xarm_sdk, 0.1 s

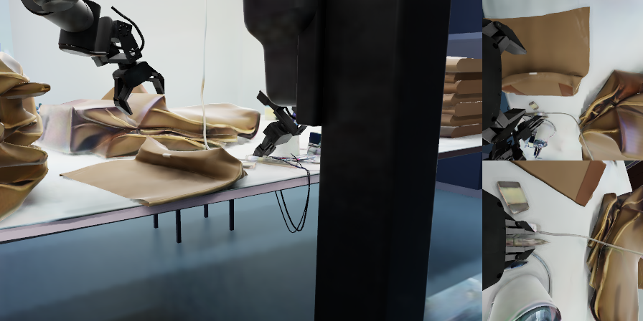R 305 -130 22, 64 19 -75, 29 -96 0, 25. L 331 228 181, 8 -42 -90, 16 -89 43, 106. Camera -819 735 284, 80 -56 -19, -58 -82 0
right.set_servo_cartesian([304.7, -130.2, 22.0, -180.0, -41.6, 16.7])
right.set_gripper_position(203)
left.set_servo_cartesian([330.7, 228.1, 181.0, 154.6, 0.1, 10.2])
left.set_gripper_position(844)

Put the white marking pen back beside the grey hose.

right.set_servo_cartesian([306.7, -130.4, 22.9, -180.1, -41.8, 16.7])
right.set_gripper_position(255)
left.set_servo_cartesian([330.7, 228.0, 180.9, 154.6, 0.1, 10.2])
left.set_gripper_position(850)
